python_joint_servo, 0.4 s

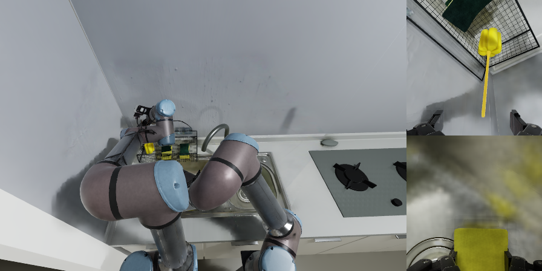R joints -33 -128 -115 -37 95 22, 360 115 -129, -16 -10 -98, -58 81 2, 57. L joints -83 -105 -103 -25 118 -33, 671 314 265, 48 53 -70, -76 65 -3, 88. Camera -62 7 957, 67 -1 -75, -2 -100 -1
right.servo_j([-0.573, -2.235, -2.002, -0.653, 1.666, 0.377])
right.gripper.move(0.057)
left.servo_j([-1.447, -1.828, -1.806, -0.431, 2.060, -0.578])
left.gripper.move(0.088)

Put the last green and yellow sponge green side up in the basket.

right.servo_j([-0.576, -2.217, -2.014, -0.648, 1.666, 0.375])
right.gripper.move(0.016)
left.servo_j([-1.423, -1.741, -1.732, -0.791, 1.899, -0.621])
